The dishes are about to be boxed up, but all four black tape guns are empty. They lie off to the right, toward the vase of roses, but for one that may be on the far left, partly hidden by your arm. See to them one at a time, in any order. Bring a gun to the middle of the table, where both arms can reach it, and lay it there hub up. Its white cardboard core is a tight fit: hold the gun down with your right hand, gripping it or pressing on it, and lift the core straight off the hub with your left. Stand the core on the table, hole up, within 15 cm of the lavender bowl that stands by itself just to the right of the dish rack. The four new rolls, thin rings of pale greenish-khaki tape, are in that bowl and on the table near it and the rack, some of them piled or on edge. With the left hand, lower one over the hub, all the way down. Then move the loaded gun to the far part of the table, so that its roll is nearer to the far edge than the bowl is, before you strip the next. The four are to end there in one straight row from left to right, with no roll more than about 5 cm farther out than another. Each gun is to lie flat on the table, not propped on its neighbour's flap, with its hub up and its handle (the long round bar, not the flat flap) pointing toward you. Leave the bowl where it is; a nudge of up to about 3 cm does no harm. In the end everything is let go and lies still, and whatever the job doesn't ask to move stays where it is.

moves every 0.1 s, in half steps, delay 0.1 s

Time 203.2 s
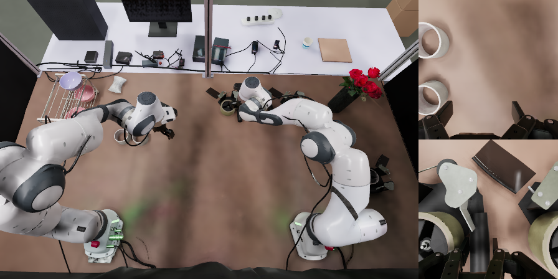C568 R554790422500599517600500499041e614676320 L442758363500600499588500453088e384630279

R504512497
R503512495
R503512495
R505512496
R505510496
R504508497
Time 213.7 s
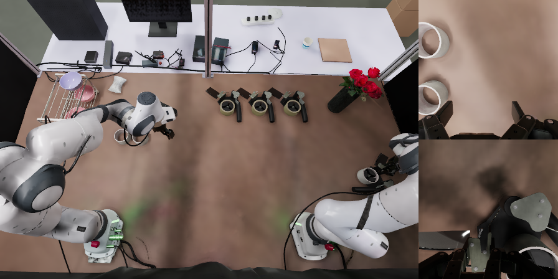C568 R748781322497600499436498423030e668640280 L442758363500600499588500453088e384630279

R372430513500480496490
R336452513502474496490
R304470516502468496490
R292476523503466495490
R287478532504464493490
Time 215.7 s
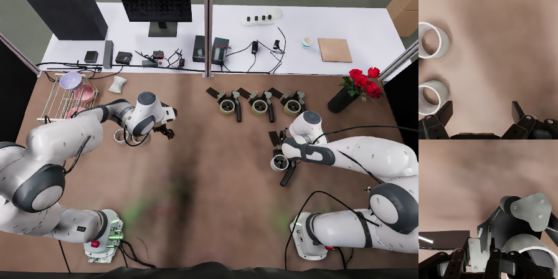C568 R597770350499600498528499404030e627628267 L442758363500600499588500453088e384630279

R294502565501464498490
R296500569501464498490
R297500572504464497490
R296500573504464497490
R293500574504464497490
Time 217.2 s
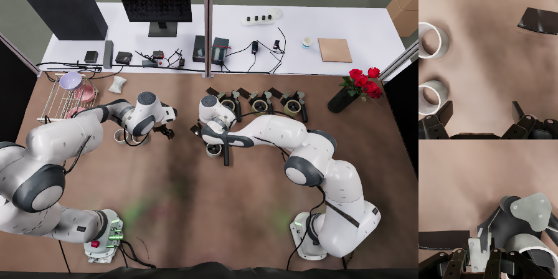C568 R500781370500600496577497437030e589667302 L442758363500600499588500453087e384630279

R493512530507494499490
R496498528507496499490
R497488526507496499490
R498484524507496499490
R499484522507496499490
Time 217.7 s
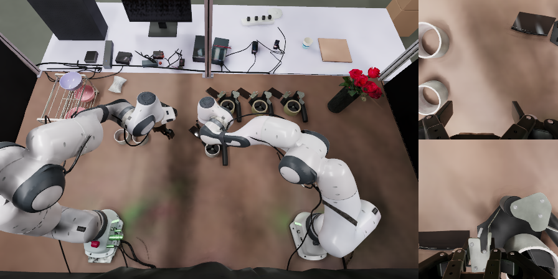C568 R499784371500600495578497437030e587672304 L442758363500600499588500453087e384630279

R499486522507496499490
R500486521507496499490
R499488518507496499490
R499492511
R500496504
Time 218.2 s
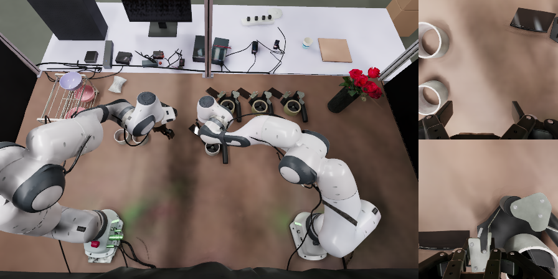C568 R499782374501600499579499438030e587672304 L442758363500600499588500453087e384630279

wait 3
R498500499
R498502499
R498508499
R498512499
R500514500
R500514500
R499512502499502502518
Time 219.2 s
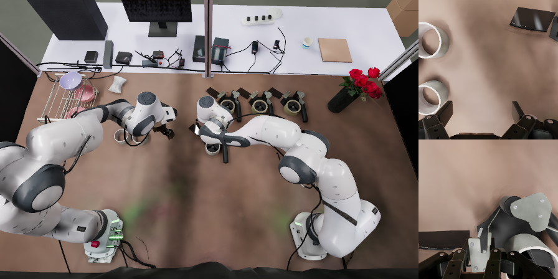C568 R499783374501600499579498439030e587672304 L442758363500600499588500453087e384630279

R499508502501502503518
R498506504501502503518
R498506504501502503511
R499508502
R500508500
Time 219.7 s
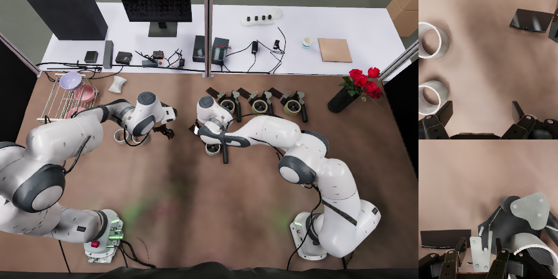C568 R499783374501600499579499439048e587672304 L442758363500600499588500453087e384630279

R500508500
R503508499
R504508497
R504508497
R503506499
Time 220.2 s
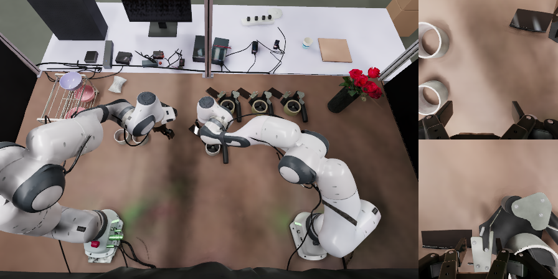C568 R499784374500600499579499439048e587672304 L442758363500600499588500453087e384630279

R501492498
R498480499
R499450497500500500500
R500420496
R509416484503494495500
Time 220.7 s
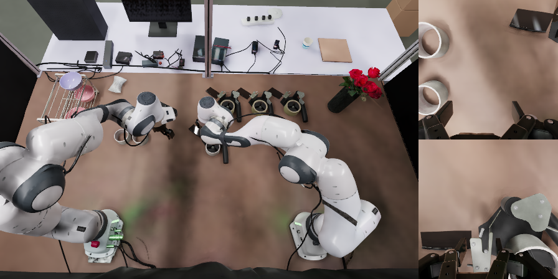C568 R499782375499600500579501439048e588670304 L442758363500600499588500453087e384630279

R521422470505490491500
R538450448509480487500
R553474431517472482500
R566488416525464479514
R574494406529458480514
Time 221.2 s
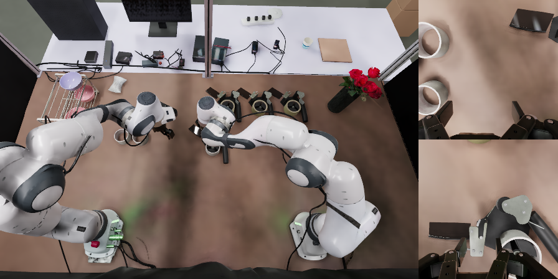C568 R502774370504600506584501445049e590662299 L442758363500600499588500453087e384630279

R584492400534456480512
R591486399538458480500
R595482401541460484500
R595480401542460486500
R590480406540460490500
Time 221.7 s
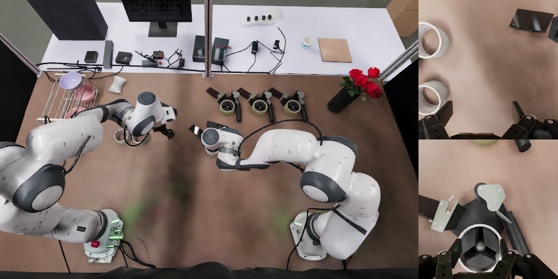C568 R514777352509594533597499474062e594647286 L442758363500600499588500453087e384630279

R585478412536462492500
R571478425531468497500
R559476439528474499500
R543474459521480500500
R530474475516486500500
